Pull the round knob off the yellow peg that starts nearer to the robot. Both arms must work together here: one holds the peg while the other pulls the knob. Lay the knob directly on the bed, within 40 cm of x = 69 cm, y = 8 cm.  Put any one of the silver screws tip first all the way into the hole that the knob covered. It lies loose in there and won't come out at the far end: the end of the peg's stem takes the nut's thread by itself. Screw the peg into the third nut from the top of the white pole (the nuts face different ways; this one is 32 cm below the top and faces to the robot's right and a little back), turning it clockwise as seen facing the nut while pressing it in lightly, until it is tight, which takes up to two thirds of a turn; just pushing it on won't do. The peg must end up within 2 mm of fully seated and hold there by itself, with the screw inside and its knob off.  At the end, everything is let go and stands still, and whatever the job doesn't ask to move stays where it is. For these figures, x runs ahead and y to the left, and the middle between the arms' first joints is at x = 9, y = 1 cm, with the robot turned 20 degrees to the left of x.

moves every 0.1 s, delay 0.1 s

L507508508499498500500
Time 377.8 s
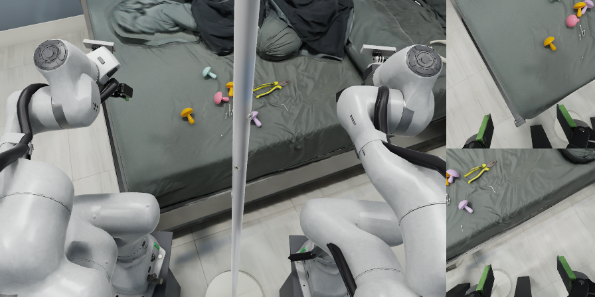C557 R595689411502588547600500496088e575642262 L415687419501588548600502495087e425641270

L515515516498497499500
L521521524497496499500
L520520525497496499500
L519519523497496499500
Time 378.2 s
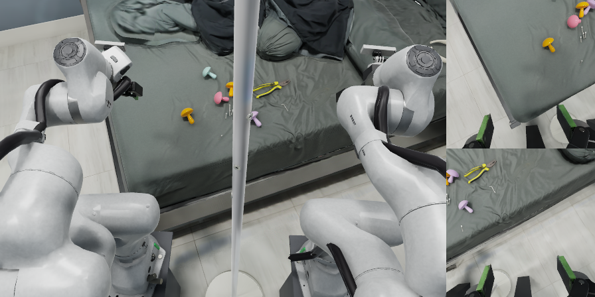C557 R595689411502588547600500496088e575642262 L422694426499590544600501500087e425635278

L520520522497496499493
L519521522497496499493
L519521522498495499494
L519521522498495499500
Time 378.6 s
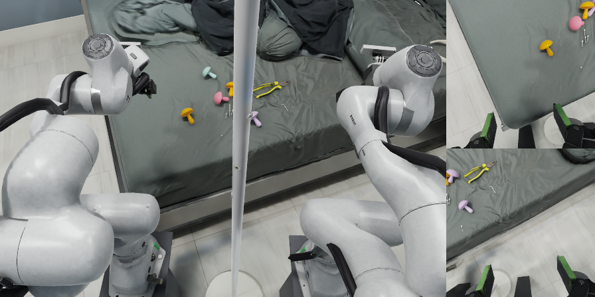C557 R595689411502588547600500496088e575642262 L430703434498592540600499506080e427626291

L518522521497495499500
L518522522496495499500
L517523522497496499491
L517523521497495499491
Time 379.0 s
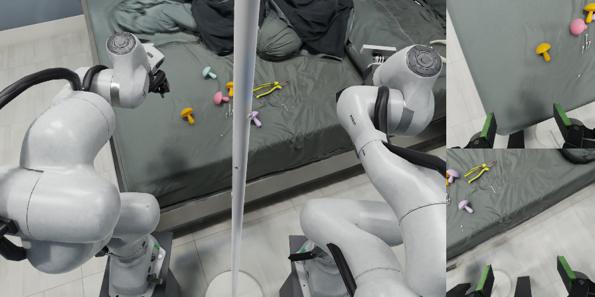C557 R595689411502588547600500496088e575642262 L439714444497594534599498514075e429619309

L516524520497495499493
L516524520497495500495
L516525520497495500495
L515525520496495499495
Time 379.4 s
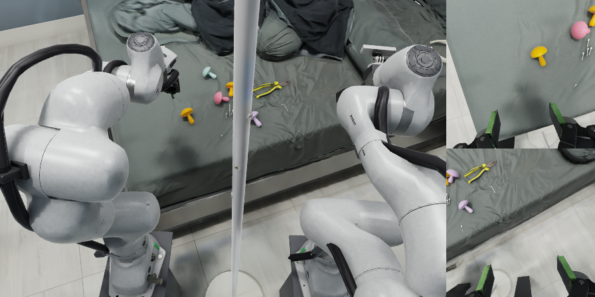C557 R595689411502588547600500496088e575642262 L446725451496596529598498522066e431617325

L515525520496494499494
L515527519496494499494
L515528518497495500495
L513528517497495499494
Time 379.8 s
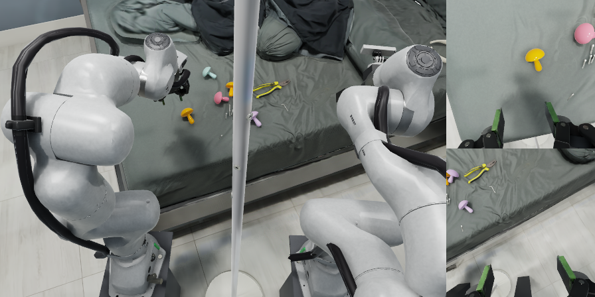C557 R595689411502588547600500496088e575642262 L451735457495597523596498529060e430617341

L512528517496494499494
L513529516496494499500
L512530516496494499495
L511531514496494499495
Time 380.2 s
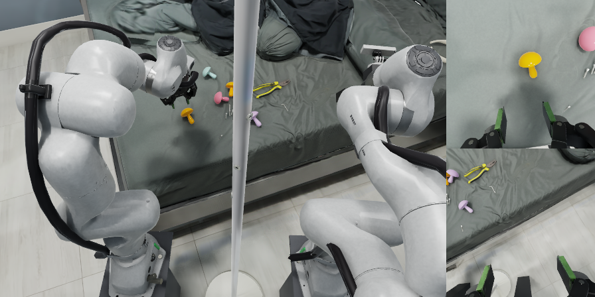C557 R595689411502588547600500496088e575642262 L457748463495598517593498537053e428621357

L510528512496494499500
L506517508497496500500
L504513505498497500500
L503513504498497500500
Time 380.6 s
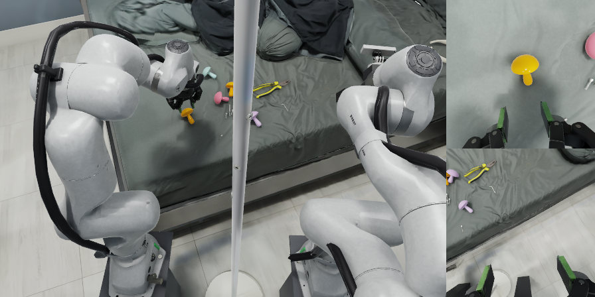C557 R595689411502588547600500496088e575642262 L460757466495599512590499544049e427626369

L504517505498497500500
L504514506498497500500
L502509504
L502506502499499500500
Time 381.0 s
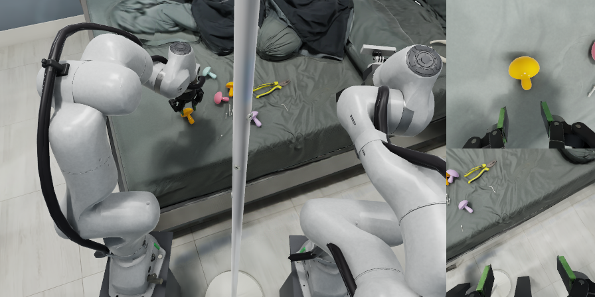C557 R595689411502588547600500496088e575642262 L461762467495599509588500547049e427629373

L501507502
L501507503499498500500
L502507503
L503507503499499500500
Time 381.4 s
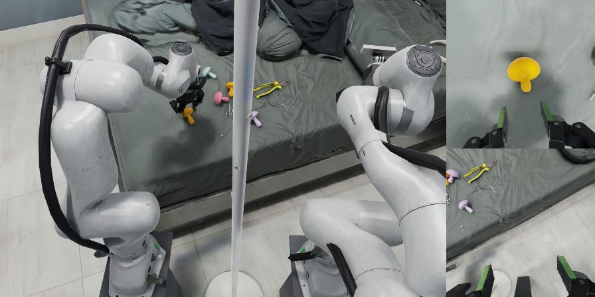C557 R595689411502588547600500496088e575642262 L461765468496600508587500548049e428630375

L501504502
hold
hold
hold
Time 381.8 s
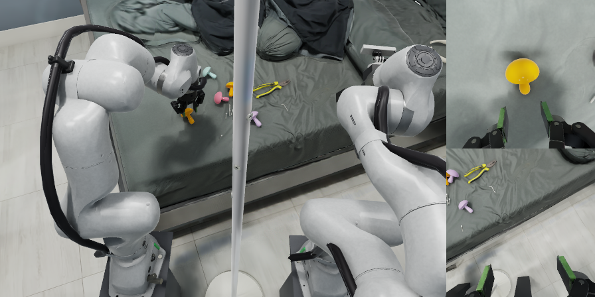C557 R595689411502588547600500496088e575642262 L462766468496600507587500549049e428632378

hold
L500508502
L501516504500499500500
L501525506500498500500
L501525506
L500520505
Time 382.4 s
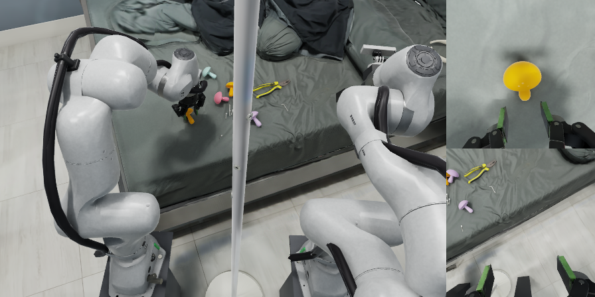C557 R595689411502588547600500496088e575642262 L462774470495600507586501550049e428635381

L501510503
L500509502
L500510502
L500512503
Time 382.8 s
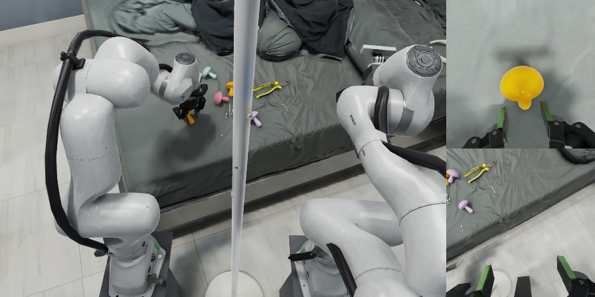C557 R595689411502588547600500496088e575642262 L462778470495600507586501550049e429637384

L501510503
L500507502
L500508501
L500509502
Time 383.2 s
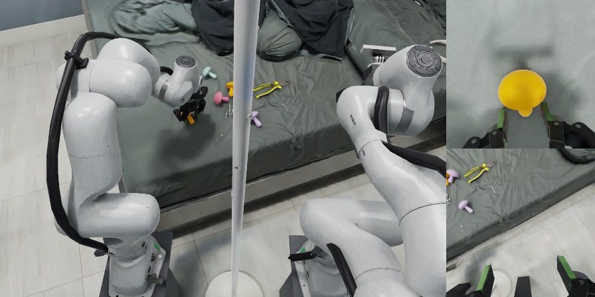C557 R595689411502588547600500496088e575642262 L462782470495600507586501550049e429639386

L500508502
L500504502501499500460
L500501501501499500460
L501501501500500500460
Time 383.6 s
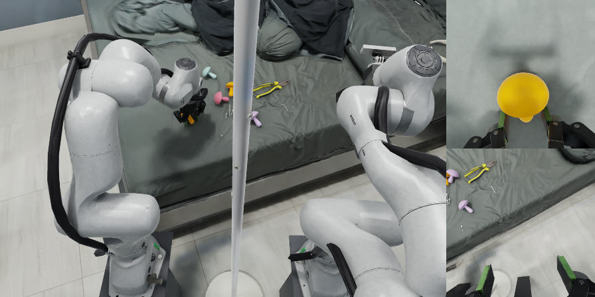C557 R595689411502588547600500496088e575642262 L462784471495600507586501551038e429640387

L500501500500500500463
L500501500500500499471
L500501500500500499479
L500501500500500499480
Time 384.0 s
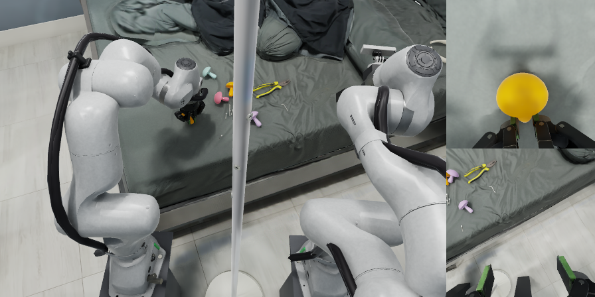C557 R595689411502588547600500496088e575642262 L462784471495600507586500551021e430640387

L500501500500500500480
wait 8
R489501504499502500500 L501487500501502499490
R478502508498503501500 L501473500503503499490
R467503512498504501500 L499463499506507498490
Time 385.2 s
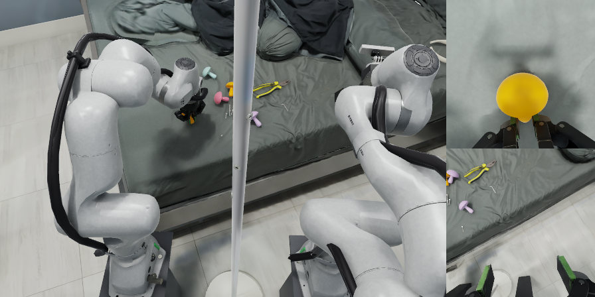C557 R591689412502589545600500494088e574641264 L462780472497600509587498549021e429638385

R467503513498505502500 L498464496508510497490
R471503511498504501500 L499475496507509496490
R471503511498504501500 L498480497507509497490
R469502512498505501500 L500478498508510497490
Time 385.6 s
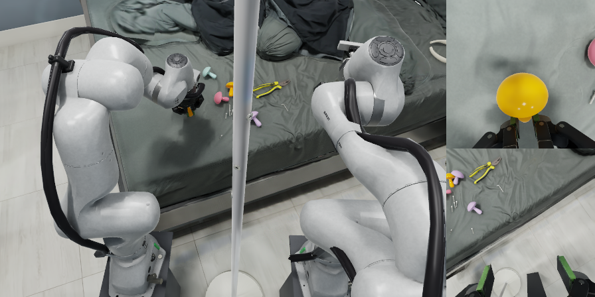C557 R578691417503590543599502488088e574636269 L462769471503598520593490536021e426631377

R470503511498504501500 L500479497508509497490
R471503512498504501500 L498482496508510497490
R470503512498505502500 L499483498508511497490
R470503511498505501500 L500484497507509497490
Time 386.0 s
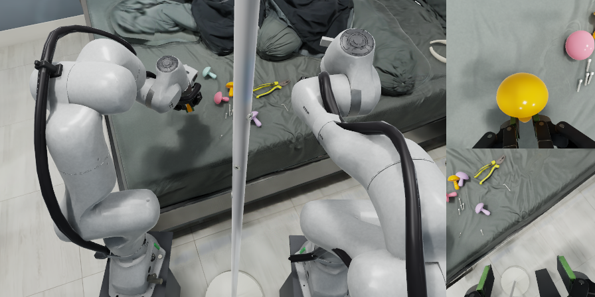C557 R564692422505592539598503480088e572630277 L462761471513594532597481518021e423627371

R471503511498505501500 L498485496507509497490
R470504512498505502500 L500484497509510497490
R471504512497504502500 L498487497508509497490
R472504512497505501500 L498488496507510497490
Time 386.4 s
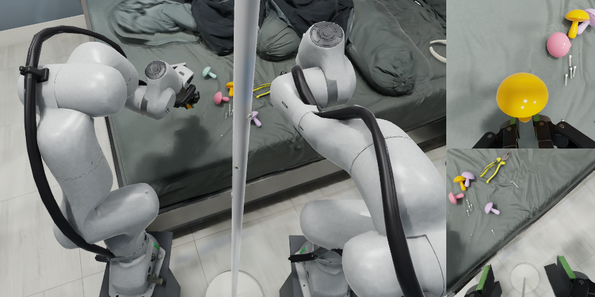C557 R553694426505593536597505475088e570626284 L462756470521590539597476504021e418626368

R471503512497506501500 L500487497508511497490
R470503510498505501500 L499488497508509497490
R471504511498505501500 L499491496508509497490
R472504512497506501500 L501489497508511497490
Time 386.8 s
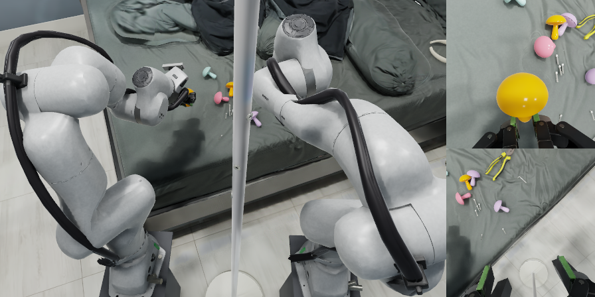C557 R541696430506594533594505467088e567622294 L463751469531584545595472487021e409627366

R471504511497505501500 L499491497507510497490
R472504512497505501500 L498492496507510498490
R472504512497506501500 L501491496508511498490
R471505511497505501500 L501492496508510497490
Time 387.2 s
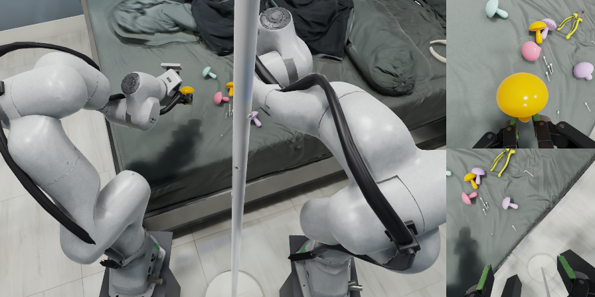C557 R528698435506596528591506460088e565619304 L463747468541577549591471470021e397630366

R472504512497505501500 L498494496508510497490
R472505512497506501500 L499493496508511497490
R472505511498506500500 L500492497507509498490
R472505512497506501500 L498493497507510498490
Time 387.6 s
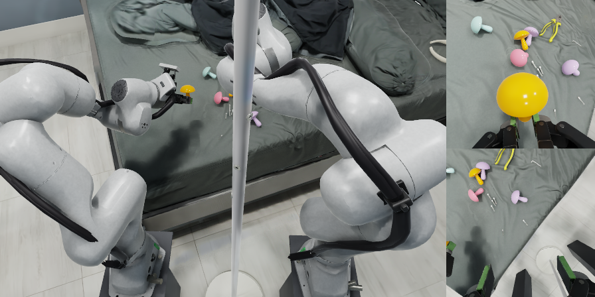C557 R516700439506597524588506453088e563617317 L463745467552568551584470454021e383637365

R471505512497506501500 L500494496508511498490
R471505511497505501500 L500494496507510497490
R473506512497506501500 L497496496508510498490
R471506512497507501500 L500494496508511498490
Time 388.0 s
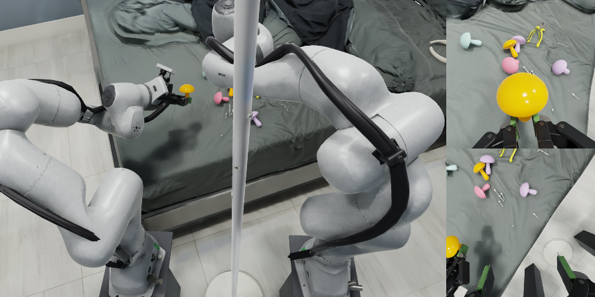C557 R504703444506598520584506445088e564618331 L463742466562560550575473439021e368649363

R472505511497506501500 L500495497507510498490
R472507512497506501500 L498496496507510498490
R471507511497507501500 L498495496508511498490
R471506510497507501500 L499495496508510498490
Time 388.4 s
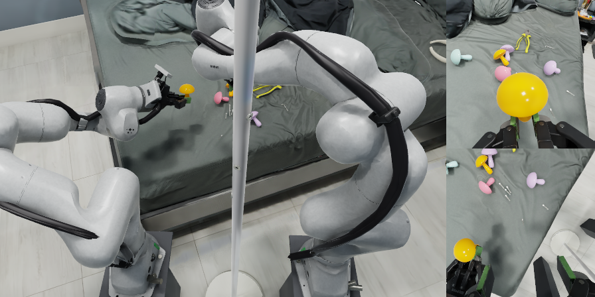C557 R490706449505599514577505436088e564622349 L464740465573550546562478425021e353670356

R472507512496507501500 L497497496508510498490
R472507513496507501500 L500497494508511498490
R471508511497507501500 L500496496507510498490
R473508512497507501500 L497498496507510498490
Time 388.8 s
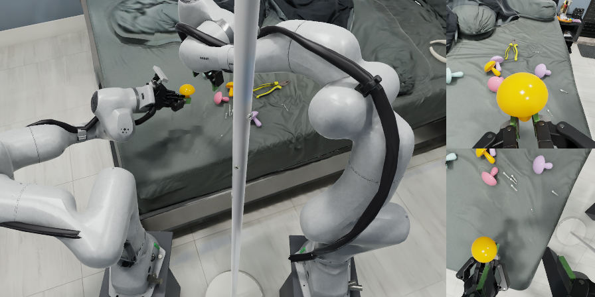C557 R479710453504600509571504430088e562628362 L464738463581542541551484416021e346689350

R474506511497508501500 L498498495508510499490
R474508510496507501500 L499497495507510498490
R485506507498504501500 L498499497504506499490e499506495
R489503506498503501500 L498500497503505499490e499495498
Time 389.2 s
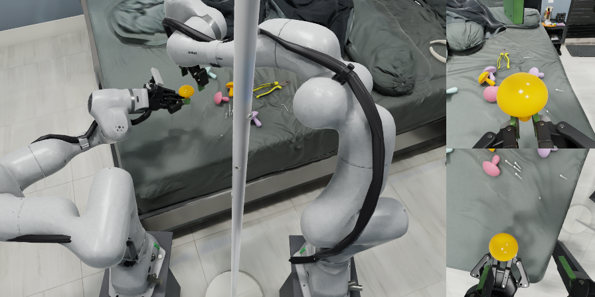C557 R470713456502600504564502423088e557636372 L464738462587535535540490409021e344704345

R489502505498504500500 L499499497504504500490
R486505505498504500500 L500499497504505499490
R489505505499503500500 L499501497503504499490
R493502504499503501500 L497501497502503500490e499491499
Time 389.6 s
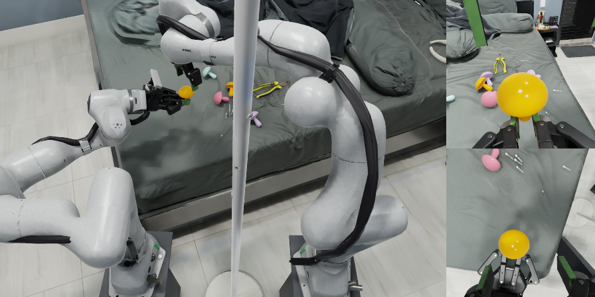C557 R465714458501600502560501420088e553640376 L464738461589532532535494407021e344704345

R494502503 L498500497502503501490e499481501
R493503503499502500500 L499499497502503501490
R493502503499502500500 L499498499502503500490
R494501503499502500500 L499501498502503499490
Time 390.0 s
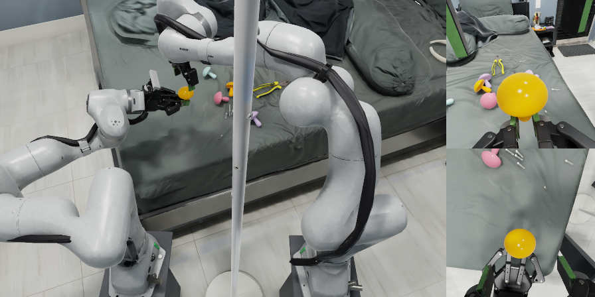C557 R462715459500600500558500418088e551643378 L464738461591531529532496405021e344702345

R496502503 L498501498e499489500
R499502502 L498500498e499483501
L498499498
hold
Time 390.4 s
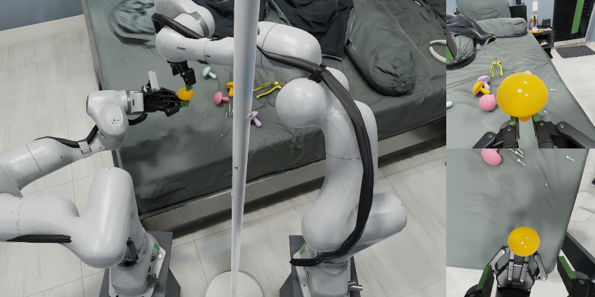C557 R461716459500600500557500418088e550644379 L464738460591531528531497405021e344702345

hold
hold
hold
hold
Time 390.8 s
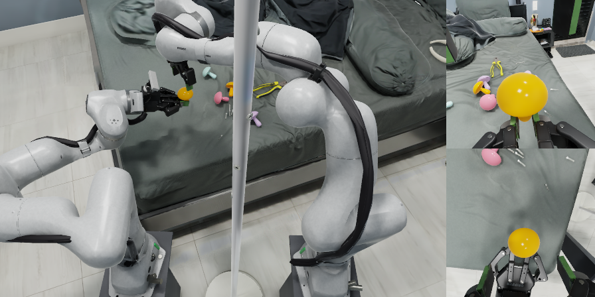C557 R461716459500600500557500418088e550644379 L463738460591531528531497405021e344702345

hold
hold
hold
hold
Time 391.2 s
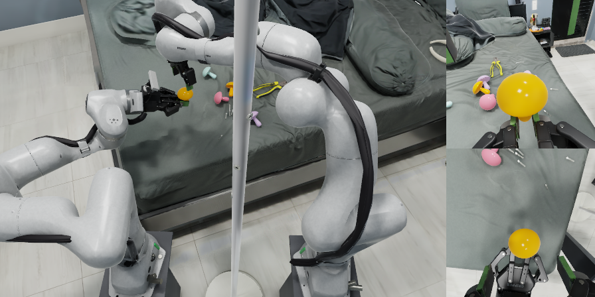C557 R461716459500600500557500418088e550645379 L463738460591531528530497405021e344701345

R500506500499501500500
R501512500
R500519499499500501491
R499519499500500501491
R500516499499500501493
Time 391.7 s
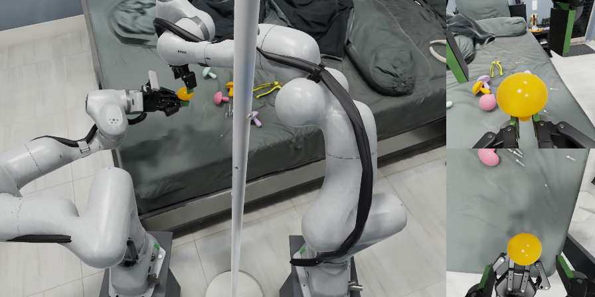C557 R462723459501600499556499417078e550645380 L463738460591531528530497405021e344701345

R500508500
R500507500
R500507500
R499509499
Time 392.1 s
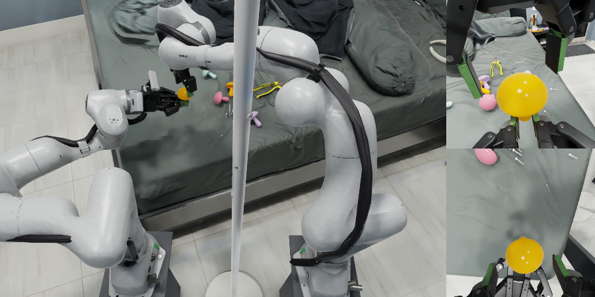C557 R462726459501600498556498417078e550646380 L463738460591531528530497405021e344701345

R499508500
R500508500
R500508500
R499507500
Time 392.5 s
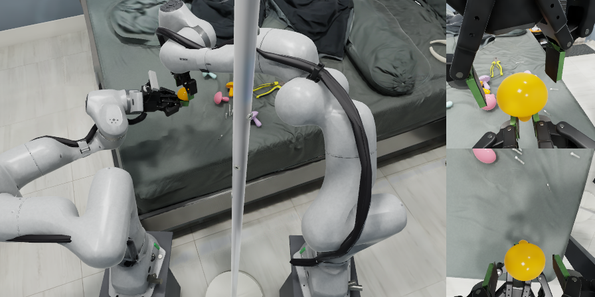C557 R462729459500600498556498417078e550646380 L463738460591531528530497405021e344701345

R499503500500500501460
R500501500500500501460
R500501500500500501460
R500501499500500500460
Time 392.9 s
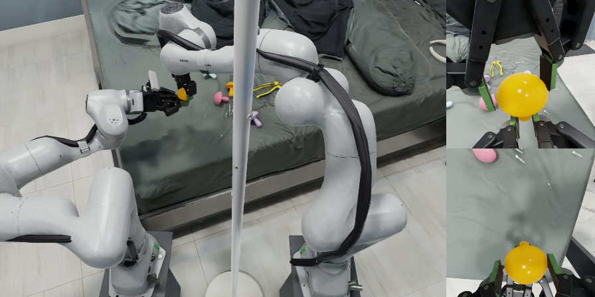C557 R462730459500600498556499417058e550646381 L463738460591531528531497405021e344701345

R500500500500500500460
R500500500500500500460
R500500500500500501460
hold
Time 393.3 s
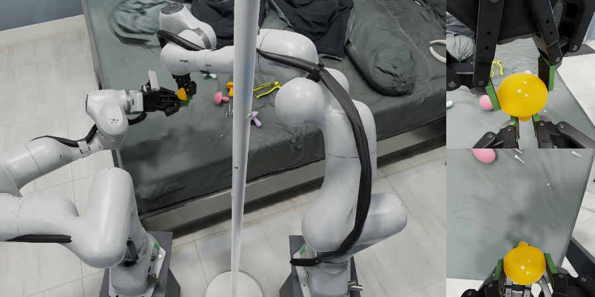C557 R462730459500600498556499417058e550646381 L463738460591531528531497405021e344701345

hold
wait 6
R499496500
R499492500
R500487500
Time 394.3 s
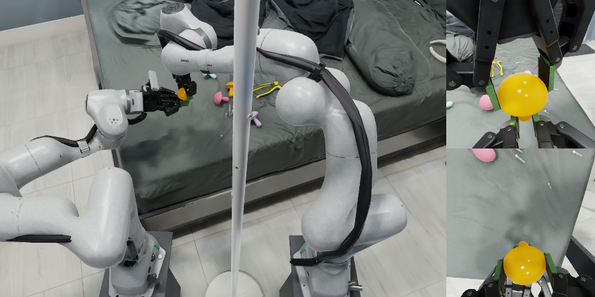C557 R462729459499600498556499417058e551646380 L463737460591531528531497405021e344701345

R500483500 L501502499
R500482500 L500502500
R502485498 L498500503
R501492498 L499500503
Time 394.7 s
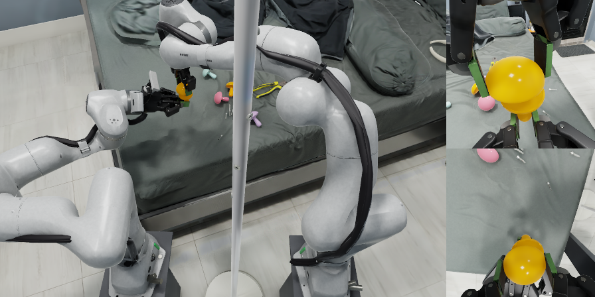C557 R461722460498600499556500417058e551645379 L463738460591531528530497405021e344701345

R501497498
R501501499
hold
hold
